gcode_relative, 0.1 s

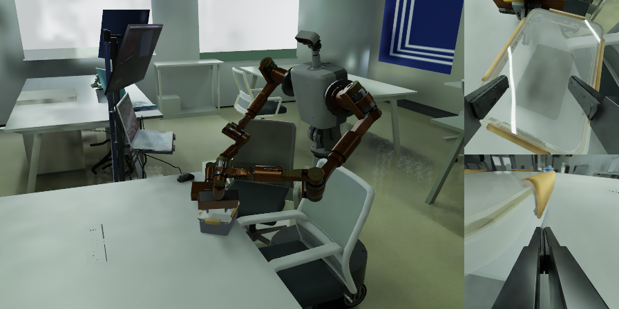R 579 152 36, 33 87 -35, 94 -35 1, 0. L 574 281 92, -15 -64 -75, -97 23 0, 67. Camera 1032 1743 896, -32 -88 -34, -94 34 0

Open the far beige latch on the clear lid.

T1 G91 G1 X0.2 Y0.3 Z2.6
T2 G91 G1 X0.0 Y0.0 Z0.0 A0.0 B0.0 C0.0 S67.3
